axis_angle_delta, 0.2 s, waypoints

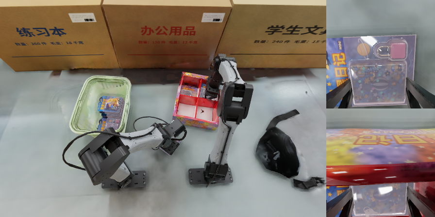R 430 -252 66, 2 11 -99, -96 27 1, 68. L 160 -5 21, 17 -12 -98, -65 -76 -2, 70. Camera -108 34 867, 49 -3 -87, -4 -100 1

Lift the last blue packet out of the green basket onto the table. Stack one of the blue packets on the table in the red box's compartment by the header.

right position: -0.3 0.1 -0.1; rotation: -0.11 0.81 0.58 0.6; gripper: 6.3
left rotation: 0.37 0.45 0.81 0.4; gripper: 6.4
